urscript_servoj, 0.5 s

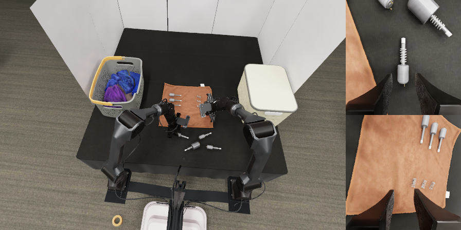R joints 19 111 -70 29 28 -113, 424 -124 103, 38 37 -85, 86 19 47, 29. L joints -33 119 -75 -23 49 86, 290 25 48, -10 -28 -95, -96 28 2, 35. Camera -198 22 1031, 52 3 -85, 7 -100 0
servoj([0.3234, 1.9394, -1.2198, 0.4980, 0.4871, -1.9717]) # right
rq_move(180) # right
servoj([-0.5705, 2.0761, -1.3144, -0.4009, 0.8495, 1.5096]) # left
rq_move(166) # left

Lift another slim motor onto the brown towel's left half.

servoj([0.3235, 1.9394, -1.2198, 0.4976, 0.4871, -1.9704]) # right
servoj([-0.5729, 2.1406, -1.3039, -0.4276, 0.7865, 1.5477]) # left
rq_move(164) # left
